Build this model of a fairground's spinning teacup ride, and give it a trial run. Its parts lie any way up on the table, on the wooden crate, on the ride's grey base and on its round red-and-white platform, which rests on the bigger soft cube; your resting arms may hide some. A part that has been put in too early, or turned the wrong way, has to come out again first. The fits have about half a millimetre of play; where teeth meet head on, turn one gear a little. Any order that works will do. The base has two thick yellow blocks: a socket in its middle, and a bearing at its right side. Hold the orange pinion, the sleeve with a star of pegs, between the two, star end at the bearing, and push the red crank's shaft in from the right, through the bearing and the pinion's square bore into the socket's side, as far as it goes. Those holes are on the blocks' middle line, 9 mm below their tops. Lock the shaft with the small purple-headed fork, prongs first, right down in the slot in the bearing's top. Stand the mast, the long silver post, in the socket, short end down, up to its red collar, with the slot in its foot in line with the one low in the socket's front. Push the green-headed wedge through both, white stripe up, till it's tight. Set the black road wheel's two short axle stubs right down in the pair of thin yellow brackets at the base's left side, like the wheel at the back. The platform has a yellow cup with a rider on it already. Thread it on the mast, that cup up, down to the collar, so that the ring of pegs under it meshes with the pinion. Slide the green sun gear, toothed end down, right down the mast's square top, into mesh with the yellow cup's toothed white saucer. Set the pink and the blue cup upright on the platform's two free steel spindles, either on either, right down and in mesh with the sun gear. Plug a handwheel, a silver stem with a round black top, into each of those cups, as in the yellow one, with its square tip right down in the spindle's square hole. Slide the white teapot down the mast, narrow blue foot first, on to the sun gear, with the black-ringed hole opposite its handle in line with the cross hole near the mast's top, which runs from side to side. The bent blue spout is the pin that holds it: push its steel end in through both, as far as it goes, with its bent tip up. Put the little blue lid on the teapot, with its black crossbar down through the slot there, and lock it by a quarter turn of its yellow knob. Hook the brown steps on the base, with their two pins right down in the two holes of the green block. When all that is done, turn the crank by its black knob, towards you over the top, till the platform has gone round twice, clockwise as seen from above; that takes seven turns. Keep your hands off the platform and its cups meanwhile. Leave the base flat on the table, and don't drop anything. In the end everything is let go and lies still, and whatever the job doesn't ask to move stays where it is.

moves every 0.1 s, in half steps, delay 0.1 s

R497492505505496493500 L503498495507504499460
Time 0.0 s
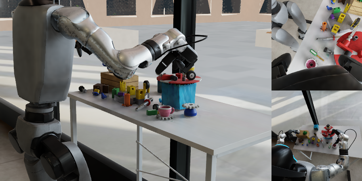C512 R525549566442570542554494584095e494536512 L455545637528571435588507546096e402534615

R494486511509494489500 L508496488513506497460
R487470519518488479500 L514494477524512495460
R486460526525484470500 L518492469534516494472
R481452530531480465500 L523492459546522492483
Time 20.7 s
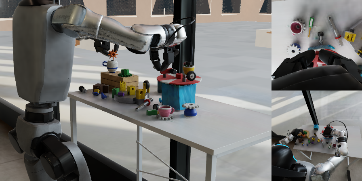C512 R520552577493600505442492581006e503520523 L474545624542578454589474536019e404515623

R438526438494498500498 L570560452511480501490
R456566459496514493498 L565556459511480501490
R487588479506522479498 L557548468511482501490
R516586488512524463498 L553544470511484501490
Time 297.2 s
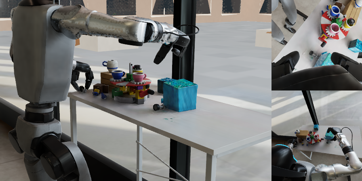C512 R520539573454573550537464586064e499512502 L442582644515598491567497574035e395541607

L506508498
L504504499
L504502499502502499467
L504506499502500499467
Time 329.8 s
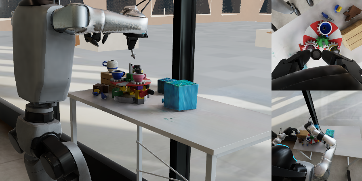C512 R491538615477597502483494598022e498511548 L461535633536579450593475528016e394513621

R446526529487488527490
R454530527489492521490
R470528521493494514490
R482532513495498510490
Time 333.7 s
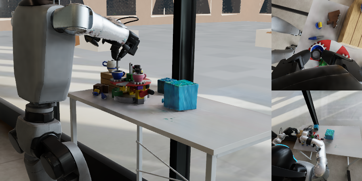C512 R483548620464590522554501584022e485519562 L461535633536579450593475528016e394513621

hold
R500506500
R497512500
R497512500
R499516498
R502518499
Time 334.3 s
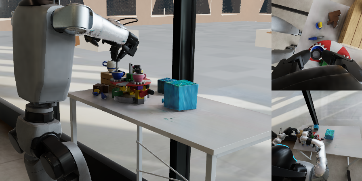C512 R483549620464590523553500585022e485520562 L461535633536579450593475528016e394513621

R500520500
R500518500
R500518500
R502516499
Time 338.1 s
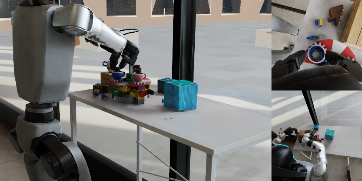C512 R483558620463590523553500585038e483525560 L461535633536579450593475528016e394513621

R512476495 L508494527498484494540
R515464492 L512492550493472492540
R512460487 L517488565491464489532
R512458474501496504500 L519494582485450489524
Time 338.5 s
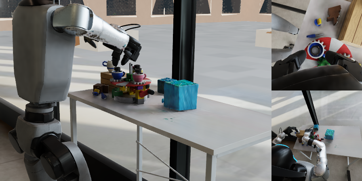C512 R485553619464590523553500585038e486522559 L462535638543577452589474537047e396514621

R508460464502492509500 L516500595481440490517
R512456444508486512500 L513516600478432493512
R516450433513482515500 L508526600475430495509
R541444422528482520500 L503542585474434501507
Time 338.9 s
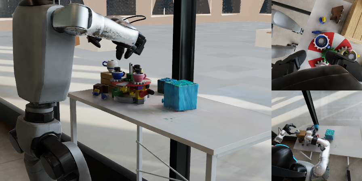C512 R490545612460589523549499587038e494520552 L466536652562569462569475568061e402517622

R555444420541480525500 L499548572474438504506
R577450424550486517500 L498554555477444510505
R585450436553488509500 L497554542478450511505
R586460438547492499500 L495552528482458513505
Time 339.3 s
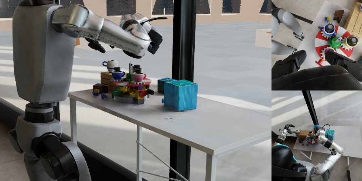C512 R502540597448577536544488589038e501524530 L469543662572565476541488591062e412521622

R587470432540494491500 L496550520485466513505
R574484427528496486500 L496542511489474512505
R563492423521496484500 L498534507492478512505
R545500426514496485500 L498518504497488508505
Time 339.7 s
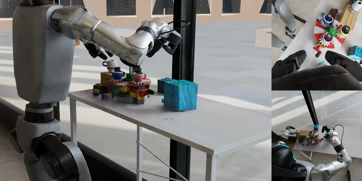C512 R515538584450572548541471587038e500527514 L469551665572567484521500598062e419522621

R532506427508498488500e475504444 L503506503500496506505
R517498456506500492500 L504498502504500505505
R511490479506502495500 L507496499505502503505
R509490492 L509494498505504503505
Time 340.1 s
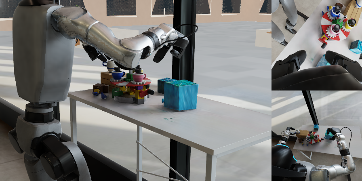C512 R520539574454573550537465586038e496527505 L468553666572568487516503599062e421522620

R505496493 L509494498504504502505
R505496493 L506498498503504503505
R506496495 L503500497501502502505
R505496496 L502500499501502502505
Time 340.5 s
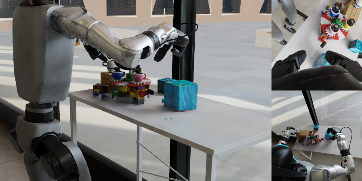C512 R520539574455573550537464586038e496527505 L469553665571569487517502599062e421522620

L502498499500500500505
L502500499500500500505
L500498500500500500505
L500498500500500500505
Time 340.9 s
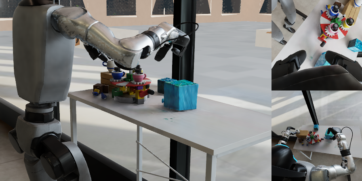C512 R521539573455573551537464585038e496527505 L469553665571569486518501598062e421522620

L500498500500500500505
L498500501500500500505
L498500501500500500505
L506506500500498500505
L511512498500498500505
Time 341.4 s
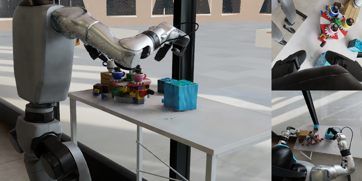C512 R520539573455573551538464585038e496527505 L470553665571569486518502598063e421522620

L514518498500498500505
L514518498502498499505
L510512499503498500505
L508510501
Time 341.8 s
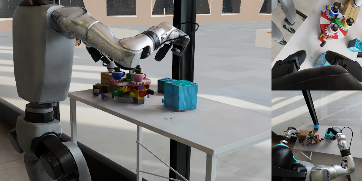C512 R521539573455573551538464585038e496527505 L472555665571569487516502599063e424523619

L510510499
L511512498500498500500
L511512498
L510512499
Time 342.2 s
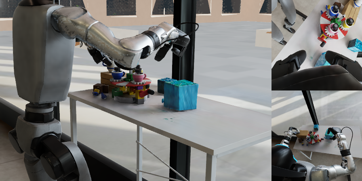C512 R521539573455573551538464585038e496527505 L474557664571569488515501599063e427523618

L507510499
L503506500
L500502500500500500460
L502500499500500500460
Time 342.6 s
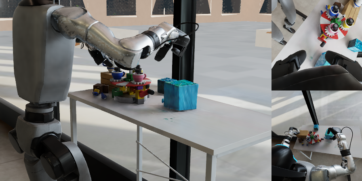C512 R521539573455573551538464585038e496527505 L474558664571569489514501599060e429523618

L503500497500500500460
L503500497500500500460
L502500499500500500460
L502500499500502500460
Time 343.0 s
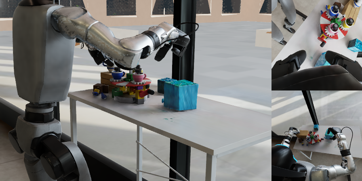C512 R521539573455573551538464585038e496527505 L475558664571569489514501599047e429523618

hold
hold
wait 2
Re506472492
Re511444485
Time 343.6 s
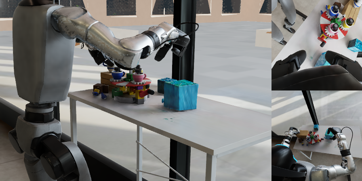C512 R521538573455573551538464585038e496526504 L475558664571569488515501599047e429523618

R496506501e514424485
R493510504500496506500e510422494
R497510497e510416499
R503510492498504504500e507410505
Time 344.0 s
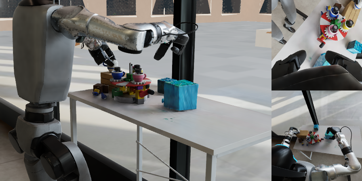C512 R519538575454574549533463587038e499514504 L475558664571569488515501599047e429523618

R510512484498510504500e502408509
R513516478498512507500e499410517
R519520470497516508500e497414524
R521522466497518508500e494434521
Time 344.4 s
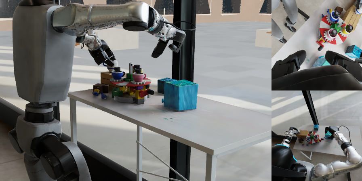C512 R517537577453574547529463588038e501502507 L475558664571569488515501599047e429523618

R524516466498518504500
R522504473500516500500
R519484489503508495500
R511478501505502493500
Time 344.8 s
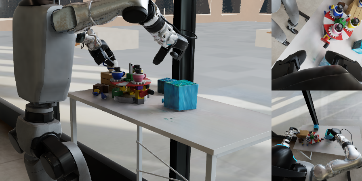C512 R519541573452573548537467587038e500497509 L475558664571569488515501599047e429523618

R507482502503500495500
R506488500
R506492498
R505496496
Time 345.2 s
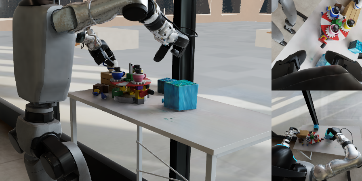C512 R520539574453573551537464586039e500495509 L475558664571569488515501599047e429523618

R505498496
hold
hold
hold
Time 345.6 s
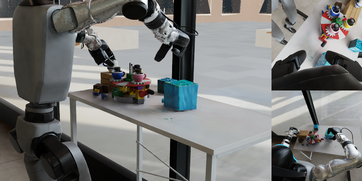C512 R520539573454574550537465586039e500495509 L475558664571569488515501599047e429523618

hold
hold
L500490500
L500478500
L502468490500504500490
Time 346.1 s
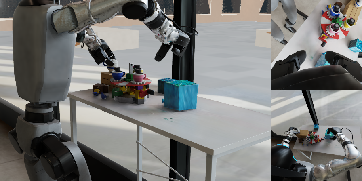C512 R520539573454574550537465586039e500494509 L475557665571569489515501599047e428523618

L505464482500508500490
L516456454500526500490
L526452432498540501490
L536444402498560501490
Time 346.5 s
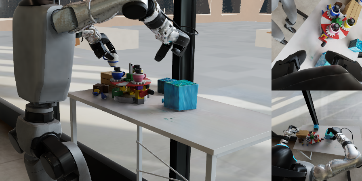C512 R520539573454574550537465586039e500494509 L476549660569570481527500596047e423521620

L548440381498572501490
L548444376498576501490
L548452376496576501490
L544458387497572500490
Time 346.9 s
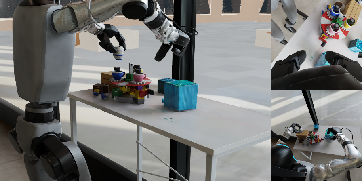C512 R520539573454574550537465586039e500494509 L482539641553570452565502576047e420518622

L540466396499568498490
L536476410500558497490
L534482417500554497490
L530486428500546497490
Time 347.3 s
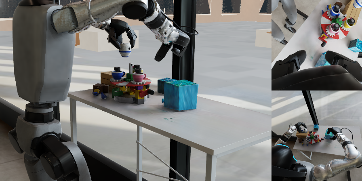C512 R520539573454574550537465586039e500494509 L488535625531569435589503546047e423516622

L527488439500540497490
L520504459497528497490
L514516474497520497490
L509520489499508496490
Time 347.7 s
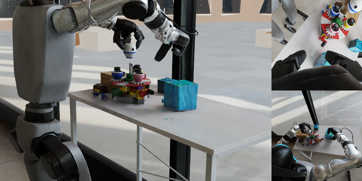C512 R520539573454574550537465586039e500494509 L491535618519569430596503529047e426516621

L505520496
L503510500
L506500500
L506496500
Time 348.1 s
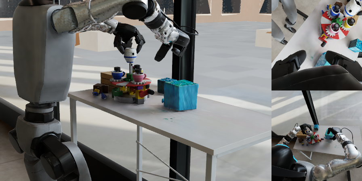C512 R520539573454574550537465586039e500494509 L491539617517569430596503526047e427518620

L504496502
L503494500
L503494500
L503494500
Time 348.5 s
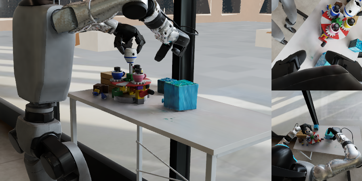C512 R520539573454574550537465586039e500494509 L491539617517569430597503526047e427518620

L503494500
hold
hold
hold
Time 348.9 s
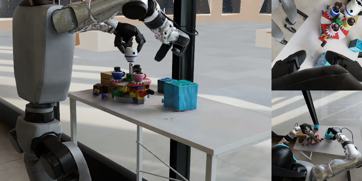C512 R520539573454574550537465586039e500494509 L491538617518569430596502527047e427518620

hold
L498504501
L498504501
L498506501
L500506503
L501508502
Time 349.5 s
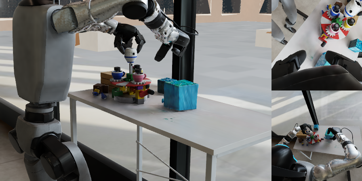C512 R520539573454574550537465586039e500494509 L491539617518569430596502527047e427519620

L501508502
L500512500
L498516501
L500516500
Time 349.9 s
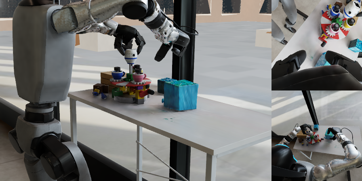C512 R520539573454574550537465586039e500494509 L491541617519568430596501527047e427519620

L500514500
L500512500
L498510501
L498510501
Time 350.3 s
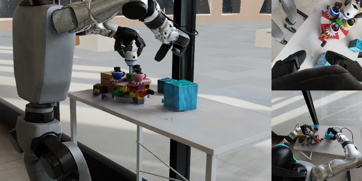C512 R520539573454574550537465586039e500494509 L491543617519568429596501527047e427520619

L500514500
L500520500
L500520500
L498518501
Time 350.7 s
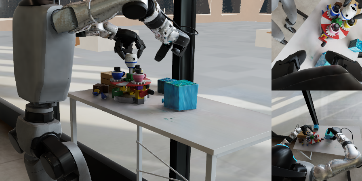C512 R520539573454574550537465586039e500494509 L491544617519568429596502527047e427521619

L498518501
L498518501
L498520501
L498520501
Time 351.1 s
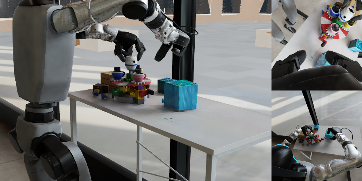C512 R520539573454574550537465586039e500494509 L491547617519568429596501527047e427523618

L498520501
L498518501
L498516501
L498512501
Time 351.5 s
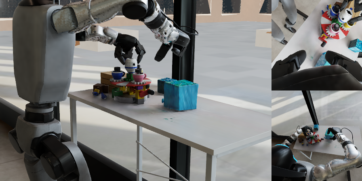C512 R520539573454574550537465586039e500494509 L491549617519568429596501527047e427524618

L497510500
L500500500500500500490
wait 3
L500506500500500500507
L499508498
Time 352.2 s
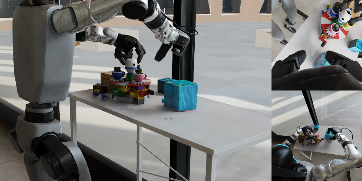C512 R520539573454574550537465586039e500494509 L491549617519568429596501526047e427524618

L497508500
L500500500
hold
hold
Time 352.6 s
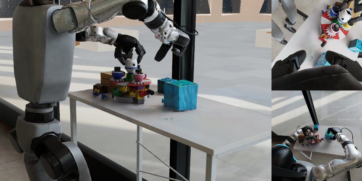C512 R520539573454574550537465586039e500494509 L491549617519568429597501526047e427524618

hold
L500500500500500500527
L500500500500500500527
L500500500500500500519
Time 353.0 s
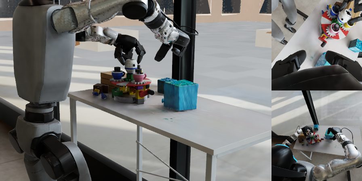C512 R520539573454574550537465586039e500494509 L491549617519568429596501526051e427524618

L499500498500502500513
L499500498500502500510
L499500498500502500508
L500500500500500500507
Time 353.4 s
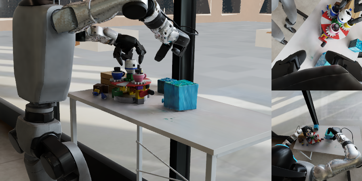C512 R520539573454574550537465586039e500494509 L492549617519568429596500526061e427524618

L500500500500500500506
L500500500500500500505
L500500500500500500505
L500500500500500500505
L500500500500500500505
L500500500500500500505
L500500500500500500505
L498492510500500500505
L495482518500500500505
L491472526500500500505
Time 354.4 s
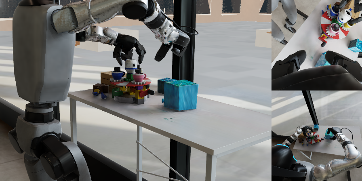C512 R520539573454574550537465586039e500494509 L491549618518568429597501526062e427523618

L491466529499500498505
L482468521496502501470
L472472514492502507470
L460478506494504511478
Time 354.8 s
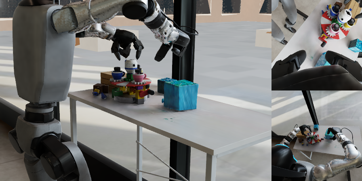C512 R520539573454574550537465586039e500494509 L488545623517568429597503525054e425521620

L456486501493506514490
L446494499496506517500
L439502497497506521500
L425516496504506529500
